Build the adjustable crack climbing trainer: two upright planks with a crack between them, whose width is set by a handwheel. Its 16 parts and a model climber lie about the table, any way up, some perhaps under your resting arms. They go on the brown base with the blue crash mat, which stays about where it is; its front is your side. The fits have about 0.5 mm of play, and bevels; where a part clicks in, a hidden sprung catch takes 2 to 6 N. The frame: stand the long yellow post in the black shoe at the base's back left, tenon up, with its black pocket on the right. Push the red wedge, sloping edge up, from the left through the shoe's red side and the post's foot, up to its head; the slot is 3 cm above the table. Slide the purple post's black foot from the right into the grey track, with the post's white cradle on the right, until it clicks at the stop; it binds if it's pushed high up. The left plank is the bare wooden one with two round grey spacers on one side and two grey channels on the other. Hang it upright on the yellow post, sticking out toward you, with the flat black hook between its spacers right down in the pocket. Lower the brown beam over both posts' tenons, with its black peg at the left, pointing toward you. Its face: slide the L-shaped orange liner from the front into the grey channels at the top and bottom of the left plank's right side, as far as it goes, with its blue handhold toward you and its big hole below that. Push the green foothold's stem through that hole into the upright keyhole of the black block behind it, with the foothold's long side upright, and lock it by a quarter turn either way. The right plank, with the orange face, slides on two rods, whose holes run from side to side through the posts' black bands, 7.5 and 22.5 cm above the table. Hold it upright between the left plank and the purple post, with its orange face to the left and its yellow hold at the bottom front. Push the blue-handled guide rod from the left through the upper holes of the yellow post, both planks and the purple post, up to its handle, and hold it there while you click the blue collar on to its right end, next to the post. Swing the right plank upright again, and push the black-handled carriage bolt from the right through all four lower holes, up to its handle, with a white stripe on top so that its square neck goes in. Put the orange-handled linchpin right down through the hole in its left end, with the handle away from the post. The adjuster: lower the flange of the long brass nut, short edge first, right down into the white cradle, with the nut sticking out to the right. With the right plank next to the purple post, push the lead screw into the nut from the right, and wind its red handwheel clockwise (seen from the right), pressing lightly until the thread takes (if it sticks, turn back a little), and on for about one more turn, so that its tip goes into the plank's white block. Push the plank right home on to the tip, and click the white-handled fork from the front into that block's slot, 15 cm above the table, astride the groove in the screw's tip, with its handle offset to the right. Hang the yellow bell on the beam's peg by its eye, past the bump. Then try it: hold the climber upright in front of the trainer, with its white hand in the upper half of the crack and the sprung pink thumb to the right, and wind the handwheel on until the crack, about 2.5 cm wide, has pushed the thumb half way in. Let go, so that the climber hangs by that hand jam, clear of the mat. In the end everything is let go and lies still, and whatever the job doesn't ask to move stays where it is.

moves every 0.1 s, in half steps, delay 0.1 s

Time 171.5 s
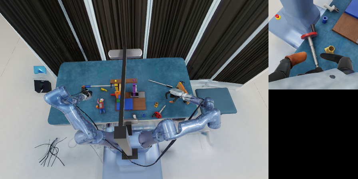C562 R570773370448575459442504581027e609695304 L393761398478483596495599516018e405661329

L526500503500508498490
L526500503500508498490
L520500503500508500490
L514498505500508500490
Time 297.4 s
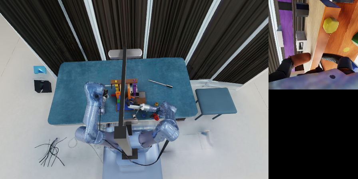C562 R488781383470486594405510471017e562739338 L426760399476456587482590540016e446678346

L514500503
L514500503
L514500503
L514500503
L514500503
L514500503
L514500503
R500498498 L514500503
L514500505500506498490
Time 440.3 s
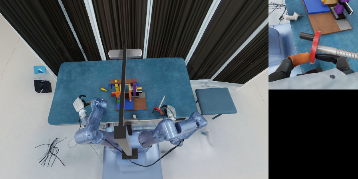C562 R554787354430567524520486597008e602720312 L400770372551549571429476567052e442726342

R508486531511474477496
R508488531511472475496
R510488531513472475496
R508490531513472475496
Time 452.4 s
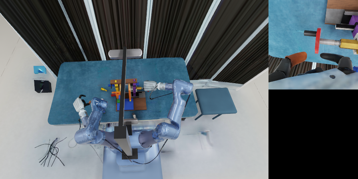C562 R532765397509590543400509501030e570674345 L400770372551549571429476567053e442726342

R510500497484518531505
R508504498484518531500
R510504501486518531500
R508506498484518531500
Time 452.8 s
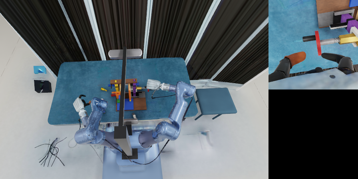C562 R534766396493594532402488514031e576682345 L400770372551549571429476567053e442726342

R510506499484518531500
R510506501484518529500
R510508501484518529500
R508508502486518531500
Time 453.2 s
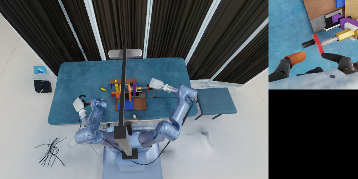C562 R536767396477595523409471529031e581691344 L400770372551549571429476567053e442726342

R508510500484520531500
R510510501484520531500
R510510503486518531500
R510512503486518529500
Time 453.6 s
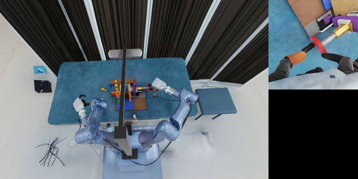C562 R538769396459590517422456545031e585700342 L400770372551549571429476567053e442726342

R508512502484518529500
R508512504484520531500
R510512505484520531500
R508512504484518531500
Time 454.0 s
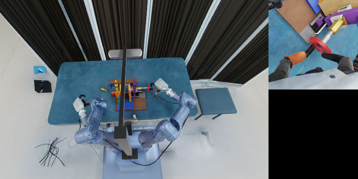C562 R539772397442580513440447561031e587709339 L400770372551549571429476567053e442726342

R508512504486518529500
R508514504486520529500
R508516504484520529500
R508516506484520529500
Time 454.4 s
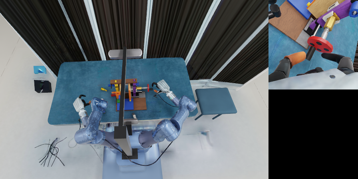C562 R541774398428568513461444573031e588717336 L400770372551549571429476567053e442726342

R506518506484520529500
R506520506484518531500
R504520506484518529500
R502514504491512518500
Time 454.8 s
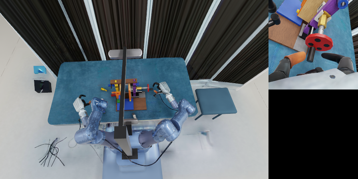C562 R542777399417553517483447583031e588724333 L400770372551549571429476567053e442726342

R498510504493508512500
R498510506495506510500
R498512506493506512500
R498514506493508512500
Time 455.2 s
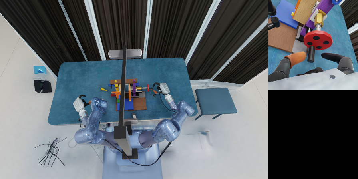C562 R541779400414547518491449586031e587727332 L400770372551549571429476567053e442726342

R498512506495508510500
R498508502498504506500
hold
hold
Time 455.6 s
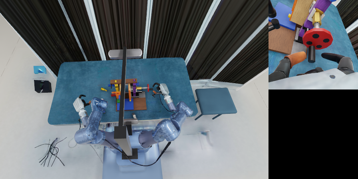C562 R541781401412544520496451587031e585730331 L400770372551549571429476567053e442726342

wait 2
R494512506
R488522507
R484526505
R486520507
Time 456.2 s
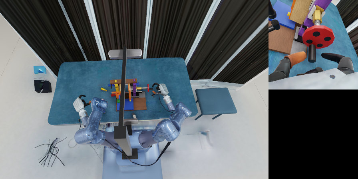C562 R539784402412543520496451587031e583733331 L400770372551549571429476567053e442726342

R490514507
R492510508
R492510506
R490510505
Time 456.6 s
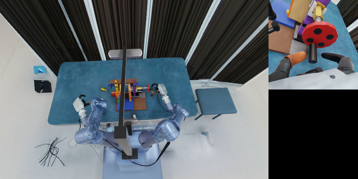C562 R538787403412543521496451587031e581736330 L400770372551549571429476567053e442726342

R490510505
R492508506
R496504504500500500466
R498500502500500500466
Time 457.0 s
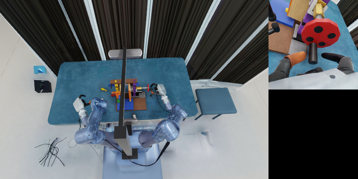C562 R536788404412543520496451587017e579738330 L400770372551549571429476567053e442726342

R498498500500500500488
R498498500500500500488
R498498502500498500488
hold
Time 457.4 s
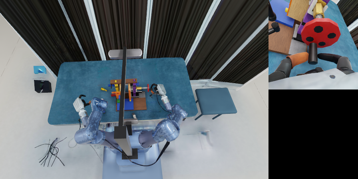C562 R536789404412543520496451587017e579738330 L400770372551549571429476567053e442726342

hold
hold
hold
R496496498
R492494496
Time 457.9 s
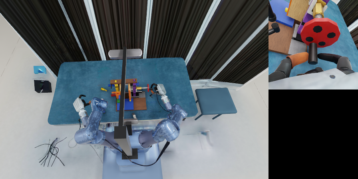C562 R536788404412544520496451587017e579737330 L400770372551549571429476567053e442726342

R492494492
R495494488
R495494484
R495494484
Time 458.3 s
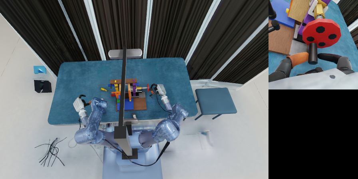C562 R536788402413544521496451587017e580736330 L400770372551549571429476567053e442726342

R495494484
R495496490
R495494490
R495490488
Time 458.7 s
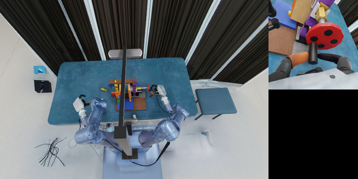C562 R536787401413544521496451587017e582735330 L400770372551549571429476567053e442726342

R495488488
R495488488
R495488488
R494492492
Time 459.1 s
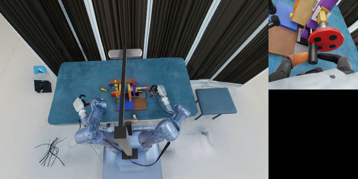C562 R536785399413544521496451587017e583733331 L400770372551549571429476567053e442726342

R494492494
R494490494
R494486494
R494486494
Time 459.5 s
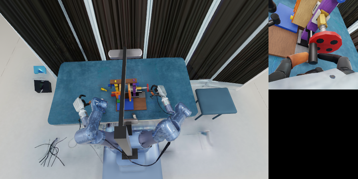C562 R536783398412544521496451587017e584731331 L400770372551549571429476567053e442726342

R494486496
R494492496
R494492498
R494490500
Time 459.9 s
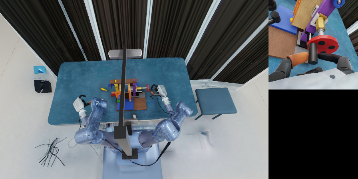C562 R536781397412544521496451587017e585729332 L400770372551549571429476567053e442726342

R494488502
R494488502
R494488502
R494492502
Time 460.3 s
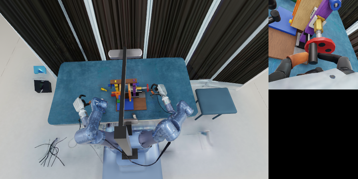C562 R536778398412544521496451587017e586727333 L400770372551549571429476567053e442726342

R494494504
R494494506
R494492508
R494492508
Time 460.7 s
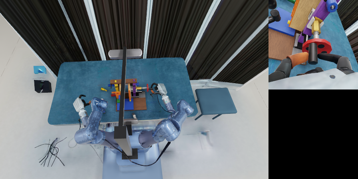C562 R535776399412544521496451587017e586725333 L400770372551549571429476567053e442726342

R494490508
R494496504
R494496508
R493498510
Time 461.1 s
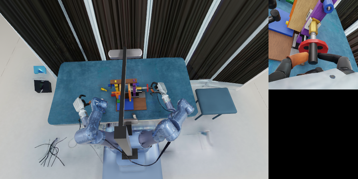C562 R535775401412544521496451587017e586724334 L400770372551549571429476567053e442726342

R493496512
R493498512
R493498514
R494500508
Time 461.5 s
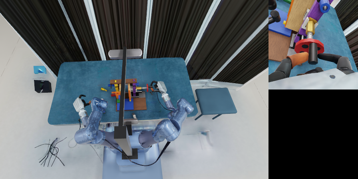C562 R535774403412544521496451587017e586723335 L400770372551549571429476567053e442726342

R494502508
R493504510
R493504512
R493506512
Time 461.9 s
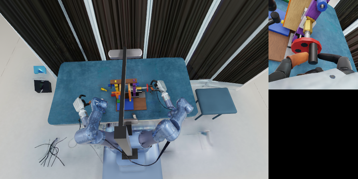C562 R535774405412544521496451587017e585724336 L400770372551549571429476567053e442726342

R493506512
R494506508
R494508506
R494510508
